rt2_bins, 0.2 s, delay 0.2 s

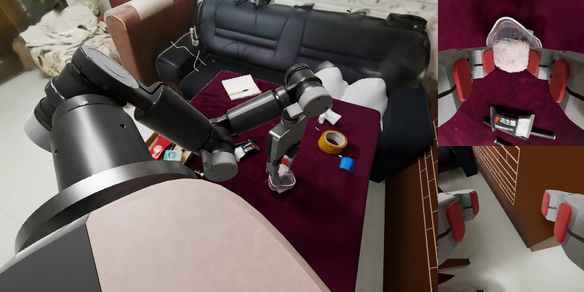R 538 -417 40, 75 -1 -66, -1 -100 1, 106. L 470 301 75, 10 -8 -99, -99 -12 -9, 49. Base. Head 58 52. Camera 42 66 776, 33 52 -79, 85 -53 0

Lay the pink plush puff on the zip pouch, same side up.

0 128 128 128 128 128 128 0 128 128 128 128 129 128 139 128 128 128 128 128
